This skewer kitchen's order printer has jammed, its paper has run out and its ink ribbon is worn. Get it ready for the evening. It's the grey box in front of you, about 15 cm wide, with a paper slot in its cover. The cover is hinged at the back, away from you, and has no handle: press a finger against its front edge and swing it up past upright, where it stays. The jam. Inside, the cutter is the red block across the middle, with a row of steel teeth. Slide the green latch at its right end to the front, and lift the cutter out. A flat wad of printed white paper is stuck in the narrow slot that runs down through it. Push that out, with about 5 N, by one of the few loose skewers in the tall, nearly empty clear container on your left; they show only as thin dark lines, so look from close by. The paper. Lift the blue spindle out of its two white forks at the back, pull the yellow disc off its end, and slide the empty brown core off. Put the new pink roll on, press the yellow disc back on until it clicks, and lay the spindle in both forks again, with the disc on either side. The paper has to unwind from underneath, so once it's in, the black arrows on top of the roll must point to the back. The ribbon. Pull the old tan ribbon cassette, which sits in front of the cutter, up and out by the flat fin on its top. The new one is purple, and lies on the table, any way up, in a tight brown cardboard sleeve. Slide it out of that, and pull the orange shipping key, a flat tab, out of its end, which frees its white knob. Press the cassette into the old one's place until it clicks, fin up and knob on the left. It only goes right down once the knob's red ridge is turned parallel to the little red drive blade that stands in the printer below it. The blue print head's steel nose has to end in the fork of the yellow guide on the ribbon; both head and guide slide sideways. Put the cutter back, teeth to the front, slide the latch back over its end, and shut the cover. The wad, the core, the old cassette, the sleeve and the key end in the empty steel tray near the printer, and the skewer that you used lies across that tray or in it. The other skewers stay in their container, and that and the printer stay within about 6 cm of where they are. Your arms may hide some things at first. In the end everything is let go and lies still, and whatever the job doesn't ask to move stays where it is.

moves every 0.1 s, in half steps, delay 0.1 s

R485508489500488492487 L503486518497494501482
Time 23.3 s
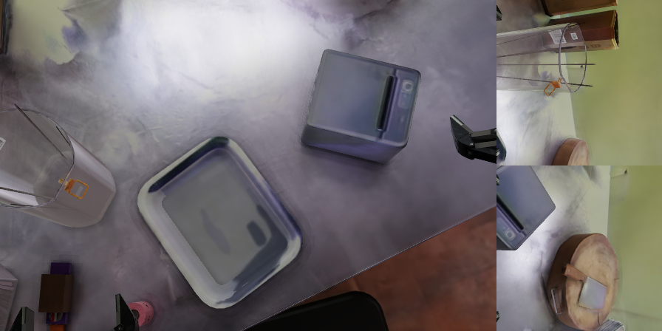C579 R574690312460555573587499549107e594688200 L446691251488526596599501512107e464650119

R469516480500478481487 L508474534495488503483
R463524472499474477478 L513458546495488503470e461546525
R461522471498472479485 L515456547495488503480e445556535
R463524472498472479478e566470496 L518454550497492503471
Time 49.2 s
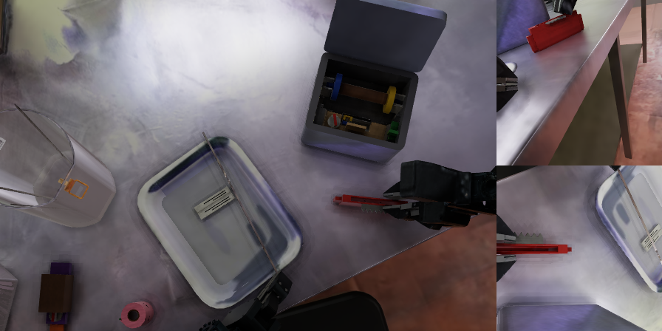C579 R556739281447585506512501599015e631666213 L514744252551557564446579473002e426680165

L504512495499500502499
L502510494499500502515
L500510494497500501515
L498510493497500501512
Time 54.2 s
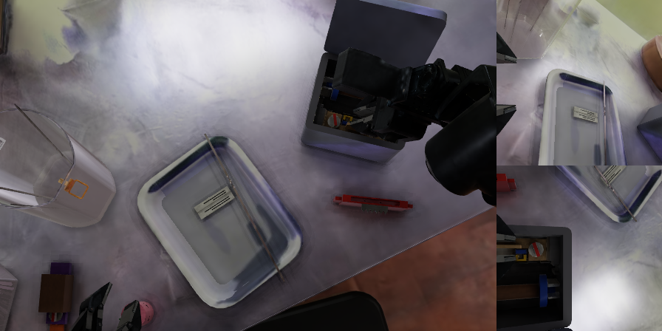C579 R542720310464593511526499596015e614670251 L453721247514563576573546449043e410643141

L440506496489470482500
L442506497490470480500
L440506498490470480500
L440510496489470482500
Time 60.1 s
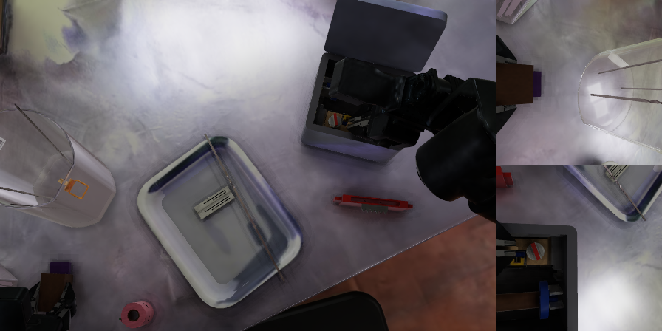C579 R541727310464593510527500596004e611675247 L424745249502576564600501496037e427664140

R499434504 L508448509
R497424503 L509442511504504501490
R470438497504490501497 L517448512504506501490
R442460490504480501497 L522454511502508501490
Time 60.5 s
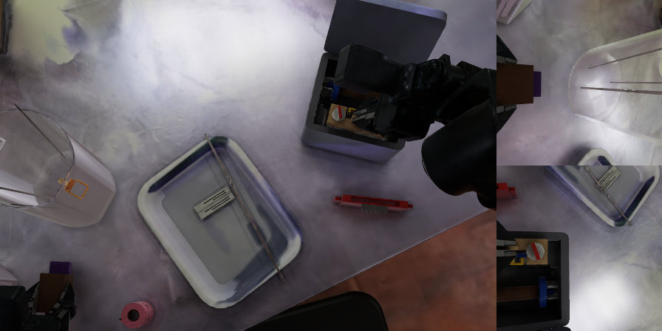C579 R541715309464593509526500597004e612671252 L426736249503577564600500494037e426662139

R442476486500480500497 L522462511502508501490
R439484487503482499497 L523464514503508503490
R431494487503480499497e456506526 L528466511502510501490
R424498480500476500497e451510522 L531464514502512501490
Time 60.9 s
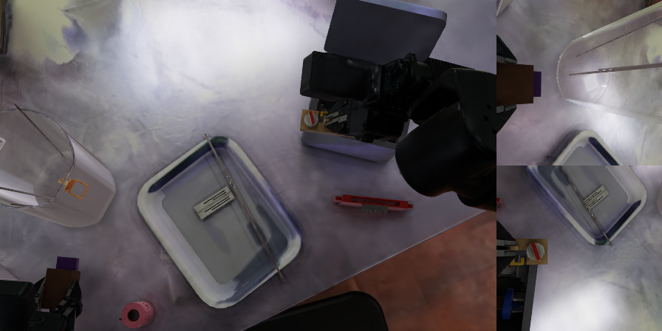C579 R529711306463593505513499599004e607669259 L431730251507577564599501489037e425661139

R450500486499484502497 L517474512504506501490
R451500489500484500497 L519474512504506501490
R440502485500480500497 L526470512502510501490
R425500478502476501497 L531462516502512501490
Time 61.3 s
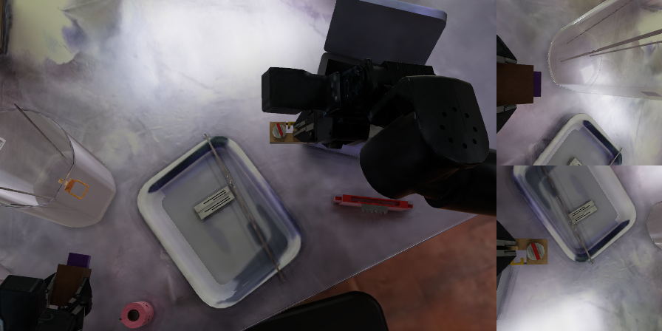C579 R518712303463593500500500600004e600670262 L436725252510577563599501483037e423660140

R454500487502486501497 L519474512502506501490
R454506486500486500497 L521474513504508501490
R443514482500480500497 L530472512502512501490
R430518476500476500497 L538468514503514499490
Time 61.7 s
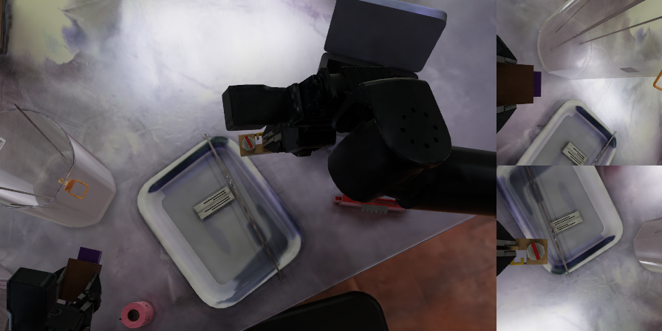C579 R507713300463593495488500599004e593671265 L441721253514577562597501477037e420661143

R457512484500486500497e465510499 L523478514504510499490
R459516485500486500497e466512495 L526480512502510501490
R448528477498482499497 L534478511502514501490
R438532470498480499497 L539472515504518501490
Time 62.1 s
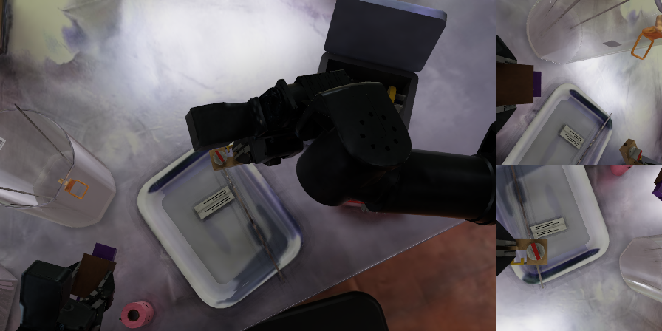C579 R496717296464593491475500597004e585672266 L447717255519577561595501469037e418661146

R457518482500486500497 L527482508502512501490
R459520483500486500497 L528482511503512499490
R450528480500482500497 L539482510503516499490
R440532471498480499497 L544480512502520501490e468494540
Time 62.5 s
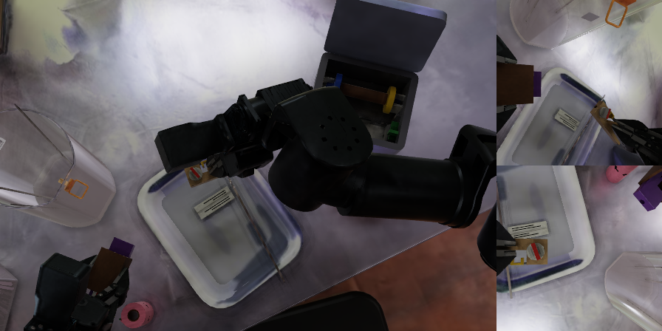C579 R487723292465593486464500593004e578674266 L453714256525577559592501460037e414661151

R461518484500488500497 L529486509502514501490e473492531
R468528488500490500497 L534486513502518501490
R464548487500488500497 L555486513502528501490
R475536486498492499497 L540488513502520501490
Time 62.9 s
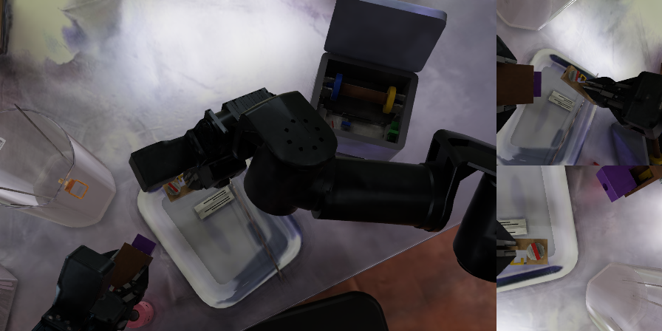C579 R478729289466593483455500589004e571674265 L461712257533577554585500448037e409661158

R490534491 L543490511502522501490
R497540497e496500501 L559490512503532499490
R499544496e498500499 L563490514502534501490
R502536501 L552490514502528501490
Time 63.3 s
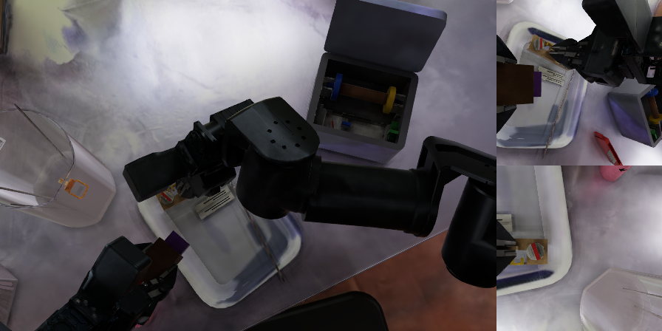C579 R475738287466592481454501589004e568675264 L471711259543577547574500432037e405661168

R500528500 L544490514503522499490
R500516494 L524492510503512499490
R499506496500498500514 L523494507503510499490
R499500497500498500511 L523494507502512501490
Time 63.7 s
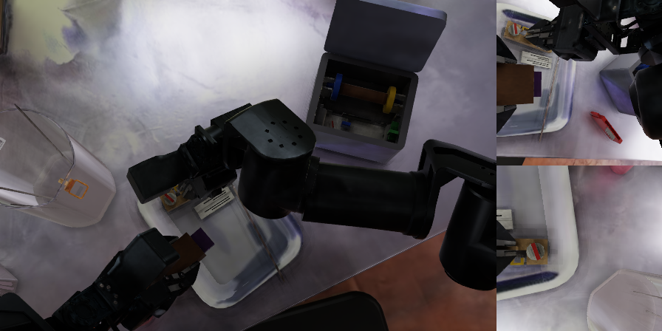C579 R476742288467593482453501589005e567675263 L478710260549577541564500423037e404663177

R499500497500498500507 L523494505502512501490
Re503490511 L521494507503508499490
Re504488514 L517496505503506499490
R505498506 L515496505503506499490e496496518
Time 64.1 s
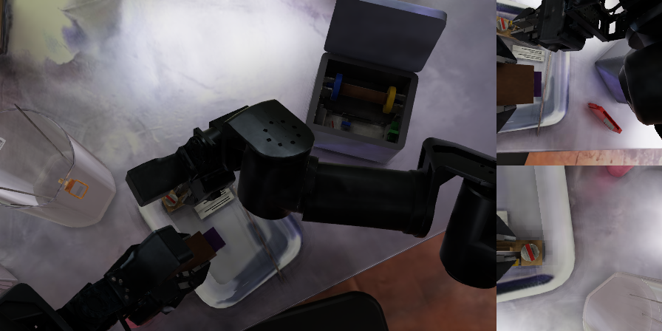C579 R475743287467592481453501588014e567675264 L482710261551577538558501419037e404663181

R503496503 L513494504501506498490e494496519
L511494506500506500490
L511496504502506501490
L511496504
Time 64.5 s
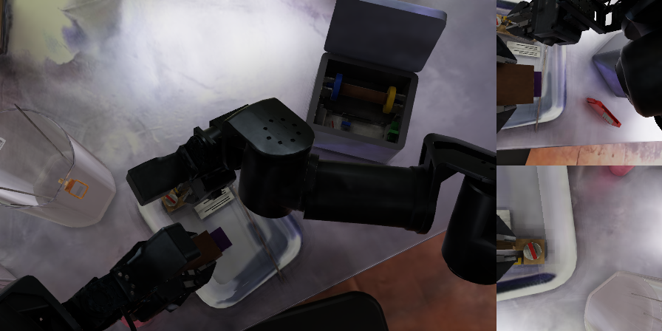C579 R475742287467592481453501588014e567674265 L484710261553577535555500417037e404663184

L508496502
L505494504
L503496503
L503496503
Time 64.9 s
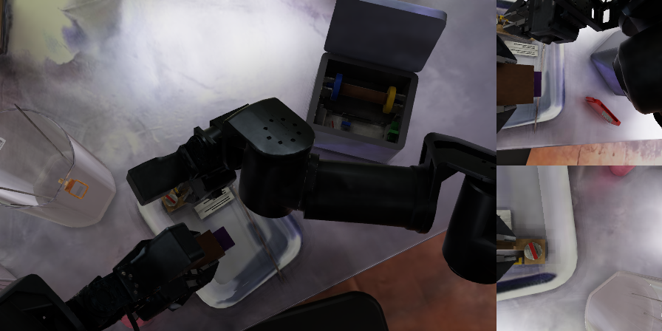C579 R475742287467593481453501588014e567674265 L485710261553577535554501416037e404663185

L504496501
L504496501
L504496501
L504496501
L504496501
L504496501
L503498503
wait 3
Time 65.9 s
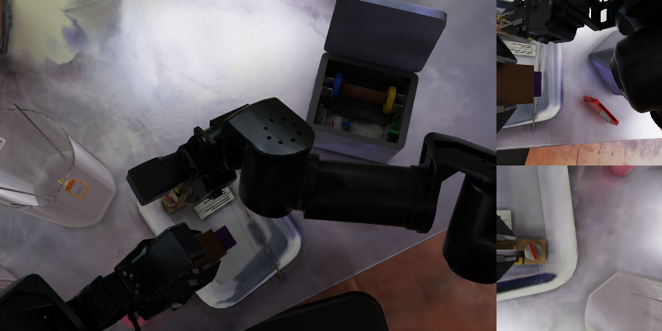C579 R475742287467593481452501588014e569674265 L485709262553577535554501416037e404664185

hold
R519458506499500504500
R540418513496500505500
R554424515493500517510
R560450504490498526510
R558478497489500522507
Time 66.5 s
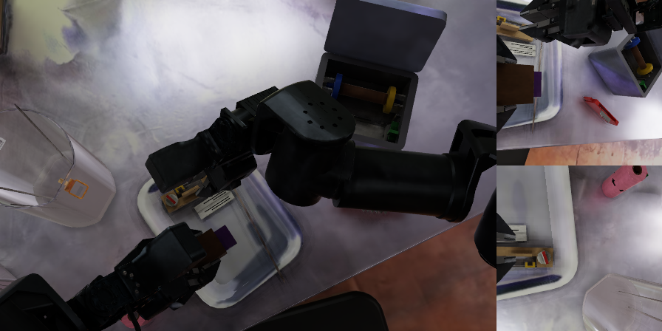C579 R483729288460588476451501587019e579672266 L485709262553577535554501416037e404664185

R557482493487500521510
R561474488483500526509
R554484496488502519506
R549484490487500521508
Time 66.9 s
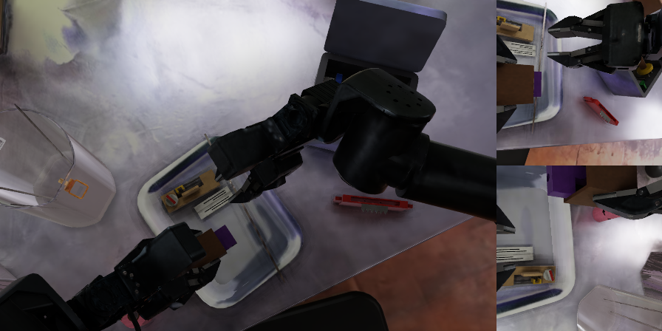C579 R495724286445577467450502586032e597673260 L485709262553577535554501416037e404664185

R547474477484498531507
R543478470482500532508
R523484461483500528500
R512494470488500517500
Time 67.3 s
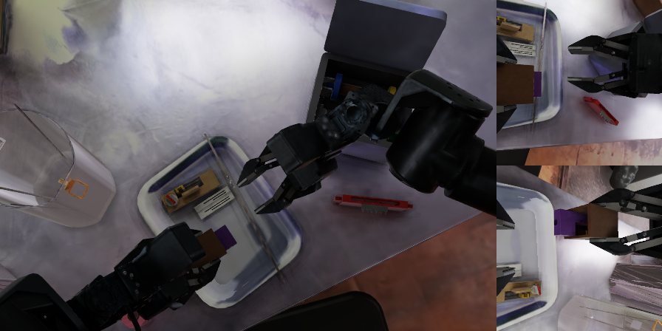C579 R501718280432560458447500585040e607673254 L485709262553577535554501416037e404664185

R501498477492500512500
R492496479493500510500
R490496478493500510500
R491496482495500509500
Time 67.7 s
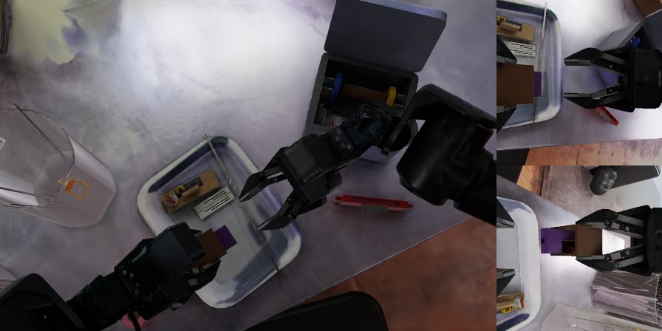C579 R501717275428551453446501584042e609675250 L485709262553577535554501416037e404664185

R493498487496502507500
R495496490496502507500
R494498492498500506500
R494498494499500504500
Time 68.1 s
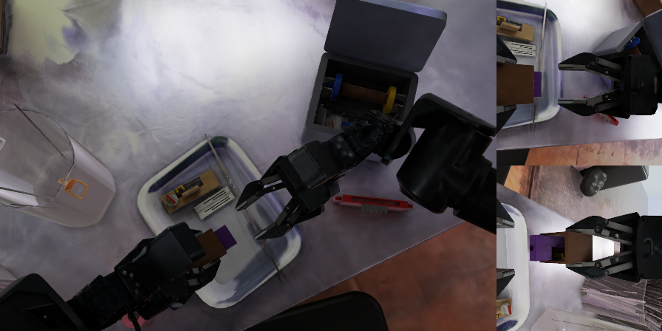C579 R500716272425546452446501584042e609676248 L485709262553577535554501416037e404664185

R494498492496502505500
R494498492496502505500e494510486
R495500494
hold
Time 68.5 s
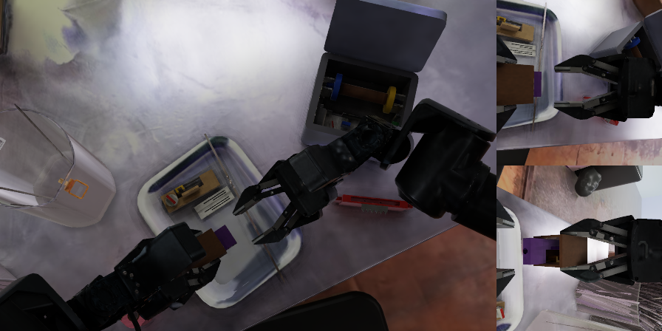C579 R499715270424543451446501584042e609677246 L485709262553577535554501416037e404664185

hold
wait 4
R489498494
R480498491
R479498487
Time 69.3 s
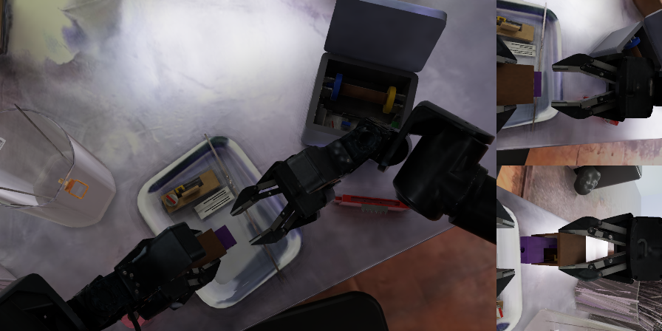C579 R498715270423543452447501585042e608678245 L485709262553577535554501416037e404664185

R488500492
R489500494
R489500494503498499500
R487500494
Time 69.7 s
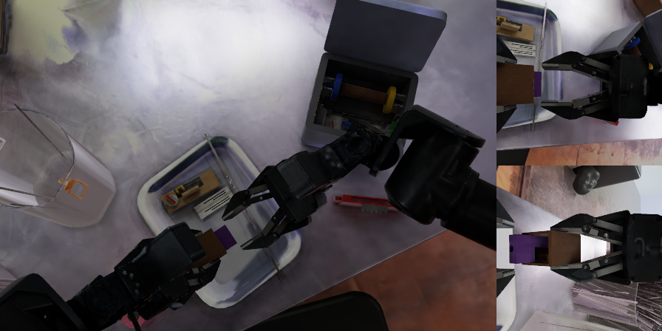C579 R495715268424543452447500585042e606679245 L485709262553577535554501416037e404664185

R489498494
R489500494
R489500494
R489500494
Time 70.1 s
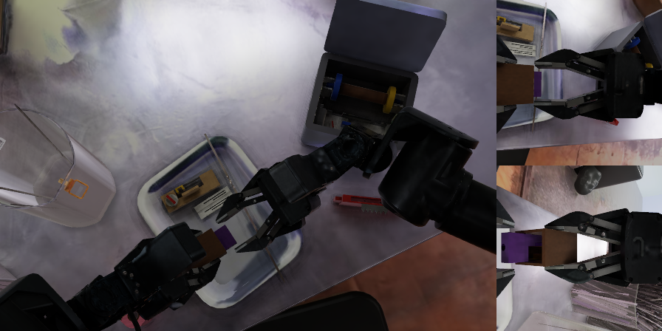C579 R493715267424543452446500584042e605679246 L485709262553577535554501416037e404664185

R495500496500500500460
R499500497500500500460
R501500498500500500470
R501500498500498500470
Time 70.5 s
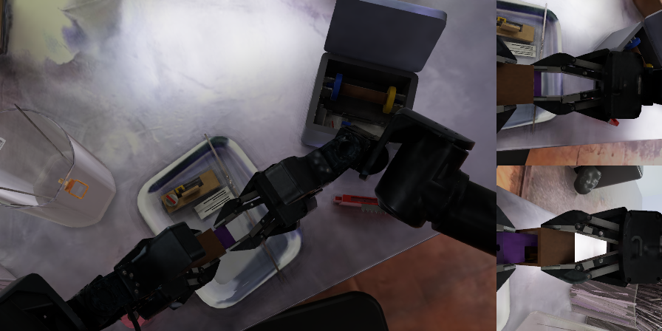C579 R492715267424543452446500584031e604679246 L485709262553577536554501416037e404664185

R501500498500498500470
hold
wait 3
R511500506 L497500497
R521500513 L493500496
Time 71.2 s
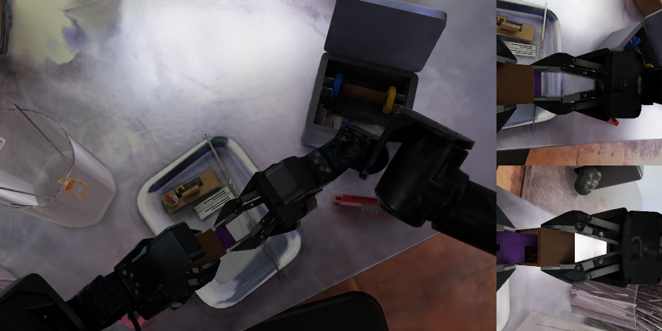C579 R492715267424543451446500584031e605679246 L485709262553577535554501416037e404663185

R529502520 L487500494
R534504525 L485502493
R539504529 L483502493
R546504533 L482502490
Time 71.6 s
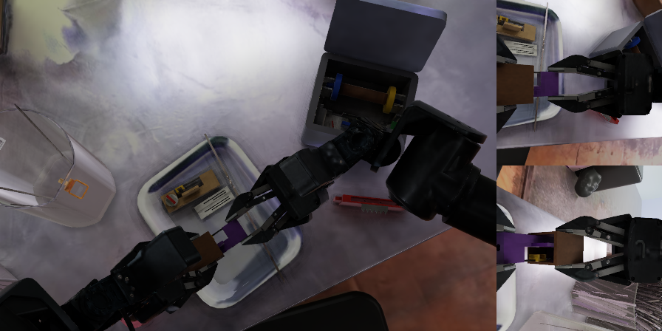C579 R497715269424543450445499583031e607678246 L484709260554576535554501416037e402661183

R551504537 L480502490
R550502535 L482500490
R549502532 L482500490
R549502532 L482502490
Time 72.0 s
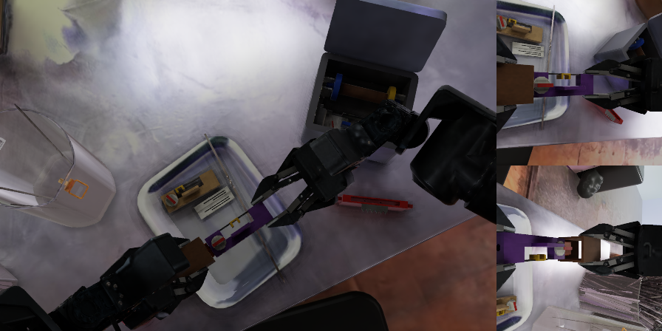C579 R507715276424543451445499584031e611675247 L480709258554577535554501416037e400658180

R558502535498504499490 L498516493
R565502539496504501490 L511530497
R567506540494506500490e513494492 L521534498498496499490
R540504525e505500491 L525540501
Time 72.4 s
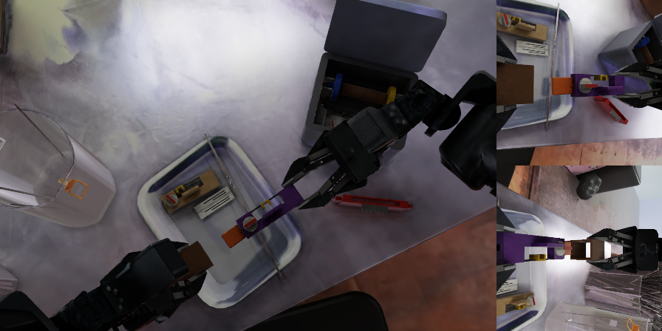C579 R518715282424542450446501584031e615672247 L481713258553577536555501416037e401658179

R514502509 L529548501500496500490
L532552499498494499490
L534552498
L530552499498496499490
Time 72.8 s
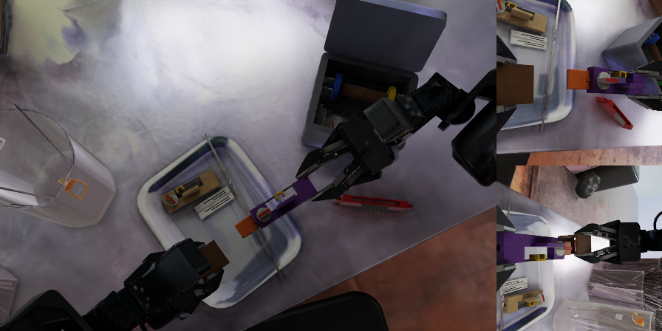C579 R521716284423541451447502585031e615672246 L487723258552577538558501418037e406666180

L525550500
L520550498500496500490
L515548498
L509530497
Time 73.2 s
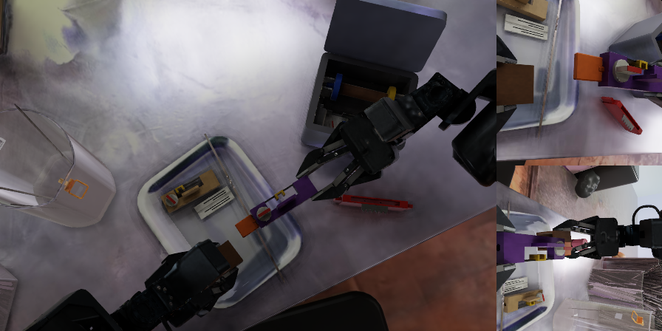C579 R521715284423541451447502585031e615672246 L491732259551577539560502420037e410670180

L503526497
L502526501
L503528497
L501518498
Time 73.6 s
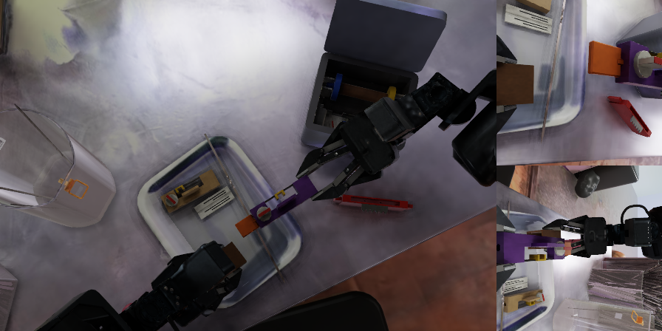C579 R521715284423541451448502585031e615672246 L492738259551577539560501420037e412672180

L501514498
L501514498
L501514498
L501514498
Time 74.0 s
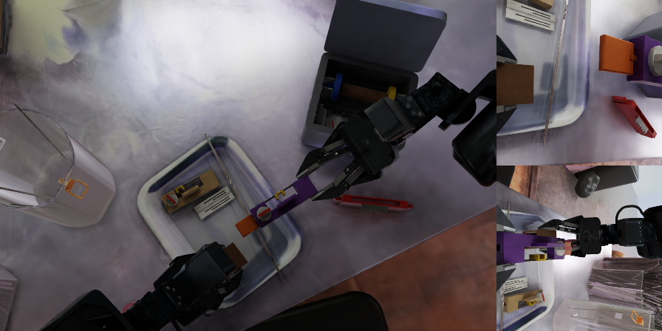C579 R521715284423541451448502585031e615672246 L492740259551577539560501420037e412673180

L501514498
L501512498
L501512498
L500510500
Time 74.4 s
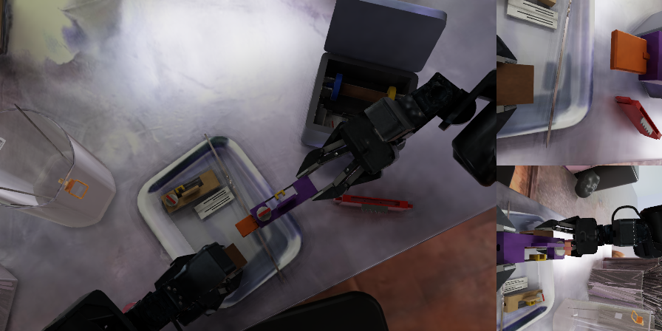C579 R521715284423541451448502585031e615672246 L492742259551577539560501420037e413673180

L501506498498500499514
L500502500500500500512
L500500500500500500509
hold
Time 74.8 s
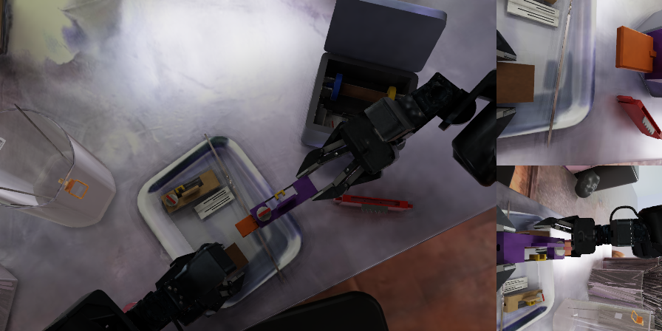C579 R521715284423541451447502585031e615672246 L492743259551577539560501420047e413673180

hold
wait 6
L485462489
L467422477
L463398492508502494500
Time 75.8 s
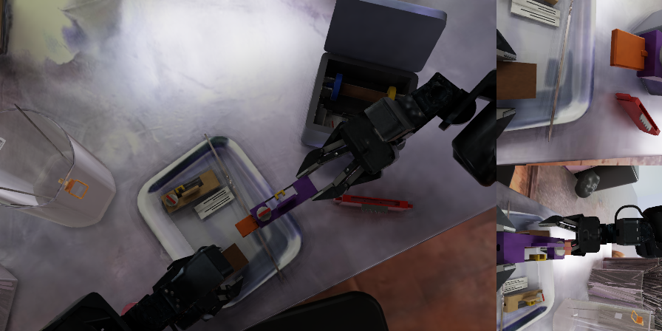C579 R521715284423541451447502585031e615672246 L491738257551577538560500420047e411670179

L470396507512506487500
L478398524515510480489
L484402537518510476489
L499444535513506485490e495490496
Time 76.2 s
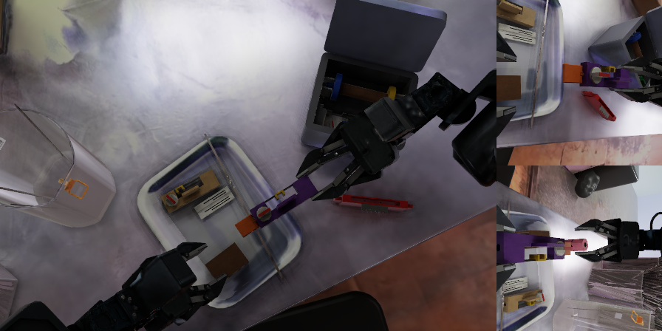C579 R521715284423541451447502585031e615672246 L487717259563566541555499417041e402659175

L511484526506502495500
L521496519501500496500
L518496516503502497500
L515498513
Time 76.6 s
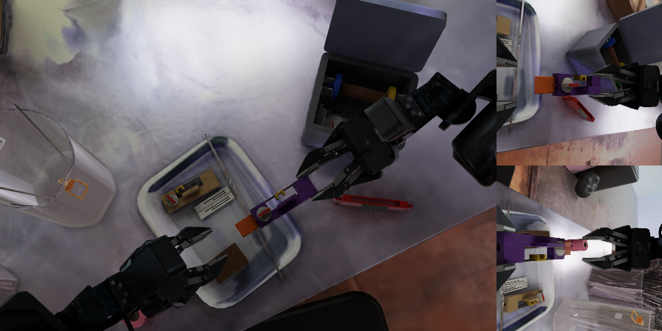C579 R521715284423541451447502585031e615672246 L489712264567561542553500415034e403660176

L512498510
L512498510501500498500
L512498510
L512500510501500498500
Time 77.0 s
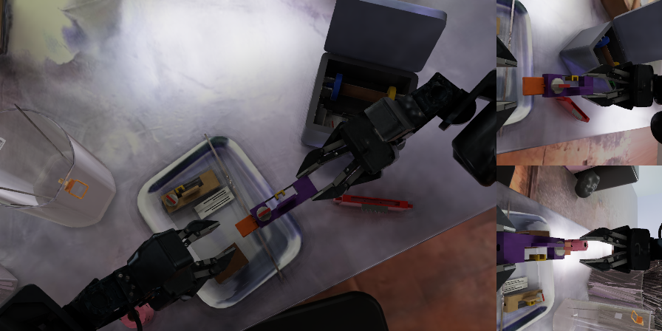C579 R521715284423541451447502585031e615672246 L491711266568560542553500415034e404663178

L508500509
L503500503
hold
hold
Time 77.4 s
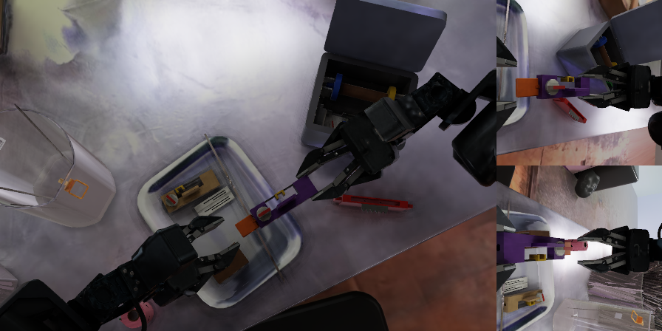C579 R521715284423541451447502585031e615672246 L492711267568560542553500415034e405665179

hold
L511504506
L520508509
L522508509501500498500
L513504506
L508504507
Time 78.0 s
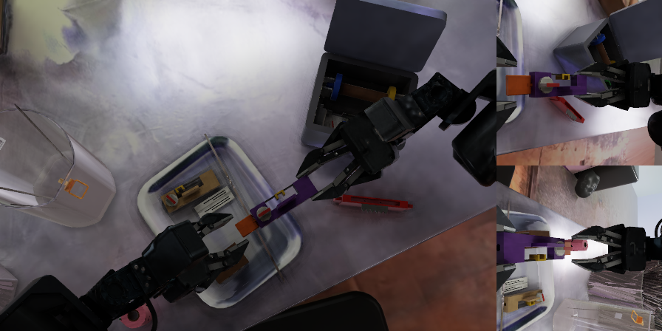C579 R521715284423541451447502585031e615672246 L496712268569559542553500415034e408668181

L510504507
L513506506
L513506506
L512506508501498498500
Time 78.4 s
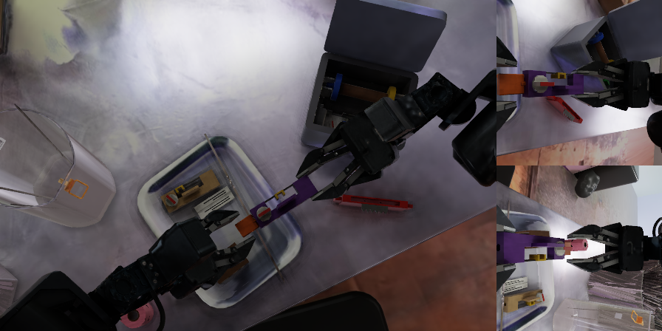C579 R521715284423541451447502585031e615672246 L498713269569559542553500415034e409670182

L508504507
L506502502500500500466
L502500501500500500466
L499500502500500500478
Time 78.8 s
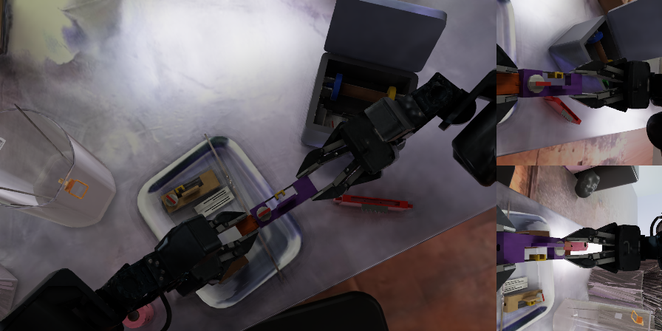C579 R521715284423541451447502585031e615672246 L499714270569559543553500415021e410671183

L500500500500500500480
L500498500500500500480
L500498500500500500480
L502500501
L502500501
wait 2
L489498494
L477498486
L468502482
R503504503 L467504479
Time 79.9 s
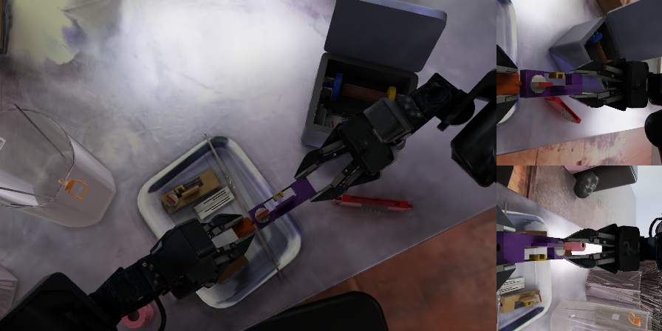C579 R521715284423541451447502585031e615673246 L497713269569558543553500415021e409669181

L454518492496494505490
L441534502493488510490
L441536507493486510490
R498496499507498492490 L445538508492486512490
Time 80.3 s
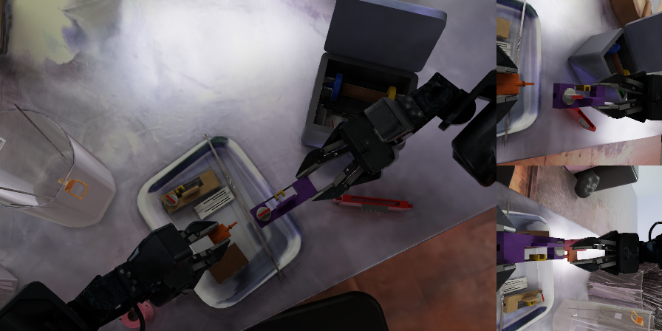C579 R521715284423541451447502585031e616672246 L488718267564562545557499418021e406665178

R494492498512498483490 L440544510491484514490
R493486496514498483490 L444540512492486512490
R492486493515498480490 L458550512495488509490
R492488491516498476490 L471560512496490507490
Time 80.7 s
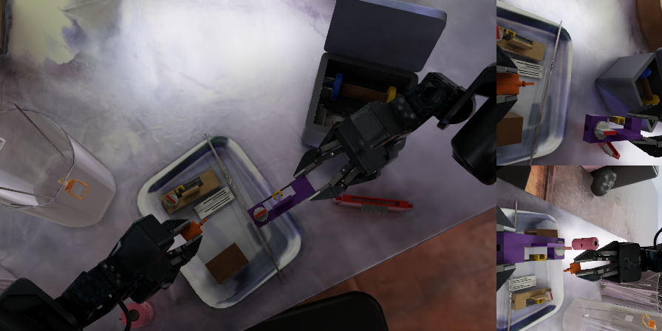C579 R520715284428553455448502585031e618670247 L477726270554570547565500424021e405664177

R492486493513496485490 L486544504497496503490
R494488494511496485490 L498536506
R495492494512498481490 L504538508
R490486493513496485490 L506538502
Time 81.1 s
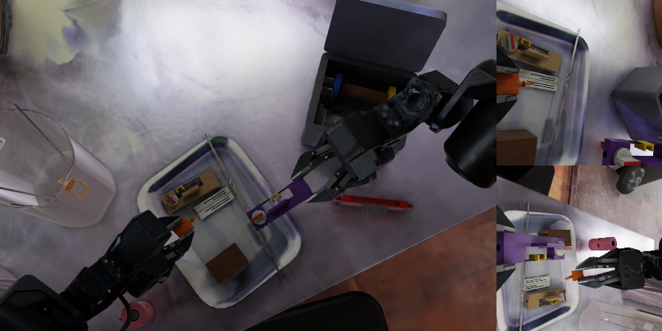C579 R519713283439569461448502585031e619667250 L475736271551572548567501426021e408668178

R494492494507498492490 L502522501
R495494494504498493490 L501518503e513514498
R497496495505498491490 L503518505e515516498
R495492494507498492490 L503518503
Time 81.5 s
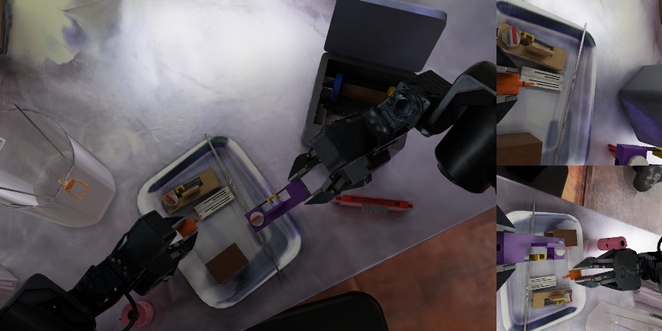C579 R519712283443574464447501585031e618666252 L476740272551572548567501426021e410670178

R495494496504498493490 L499516502
R495496496504498495490 L502514501
R495496496503498497490 L502510501
R495496494503498497490 L502510501
